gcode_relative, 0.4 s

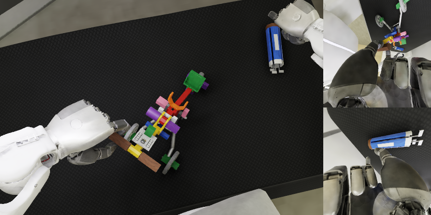R 621 -407 93, 39 -25 -89, -90 -30 -31, 28, tips -44 -78 196, -41 -115 197, -20 -77 100, 0 -78 94, 18 -84 82. L 363 129 277, -6 -35 -94, 71 -67 21, 16, tips -41 84 191, -41 109 192, -22 77 101, -3 78 96, 16 84 85. Camera 239 62 940, 25 -6 -97, -24 -97 0

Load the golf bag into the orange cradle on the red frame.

T1 G91 G1 X-25.3 Y13.4 Z-16.1 A-8.7 B4.5 C17.2 S30.2
T2 G91 G1 X0.0 Y0.0 Z0.0 A0.0 B0.0 C0.0 S0.0
